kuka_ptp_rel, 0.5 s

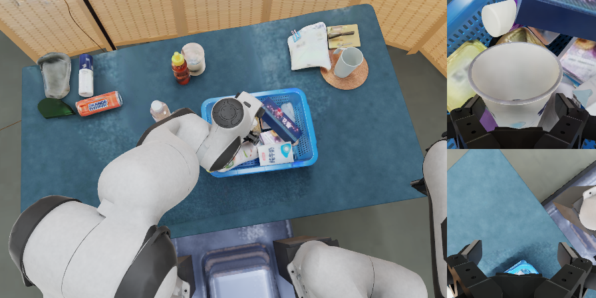R joints -24 -53 -13 -150 -10 98 55, 213 -441 369, 1 0 -100, -76 65 -1, 85. L joints -8 15 -26 -138 13 164 -45, 446 -77 104, 16 -16 -97, -70 -71 0, 78. Camera 152 25 1044, 25 -4 -97, -16 -99 0

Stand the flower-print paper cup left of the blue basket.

L: PTP_REL {A1 -0.40, A2 -0.07, A3 0.27, A4 0.06, A5 -0.30, A6 -0.14, A7 0.06}
L: GRIP(76.7)
